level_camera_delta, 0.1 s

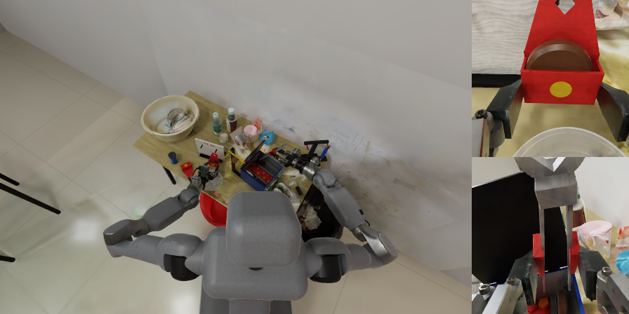R 194 1077 669, -75 18 64, 66 15 73, 37. L -144 1225 674, 34 35 87, 93 0 -36, 62. Camera 1292, -1 86 51, 100 1 0

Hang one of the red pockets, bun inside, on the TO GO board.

R500500500500500500497 L497501508500498500493
